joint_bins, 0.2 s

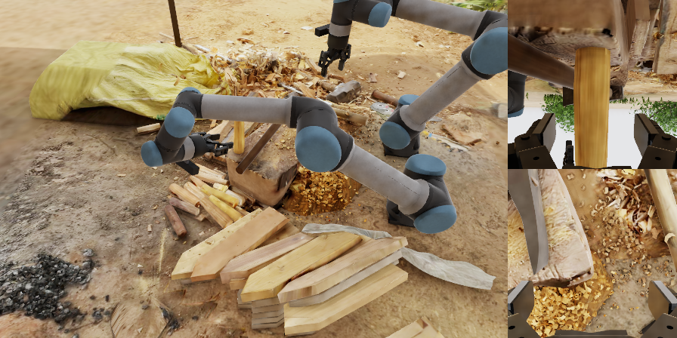R joints -204 -118 115 -89 -90 18, 331 -188 325, 2 -1 -100, -66 -75 -1, 85. L joints -175 -31 31 -30 -138 -24, 666 203 226, -51 -79 -34, 84 -54 -1, 60. Camera 345 1185 1012, 16 -73 -67, -98 -21 0

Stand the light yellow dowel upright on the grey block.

128 128 128 128 128 128 255 129 131 121 132 129 128 179
